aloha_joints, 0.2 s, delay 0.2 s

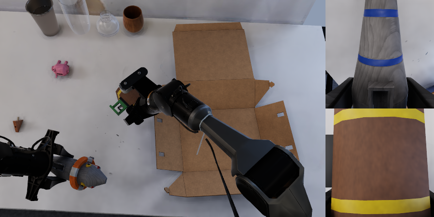R joints 36 119 -94 4 42 -4, 372 67 99, 32 33 -89, 70 -71 -1, 71. L joints 16 65 -32 -33 64 -41, 179 254 115, 17 -42 -89, 94 -20 27, 54. Camera -3 3 857, 44 1 -90, 5 -100 2
[0.288, 1.140, -0.557, -0.577, 1.111, -0.711, 0.54, 0.627, 2.082, -1.645, 0.068, 0.728, -0.076, 0.71]

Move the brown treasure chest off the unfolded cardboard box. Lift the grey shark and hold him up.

[0.305, 1.123, -0.568, -0.614, 1.141, -0.685, 0.38, 0.685, 2.283, -1.905, 0.021, 0.770, 0.011, 0.59]
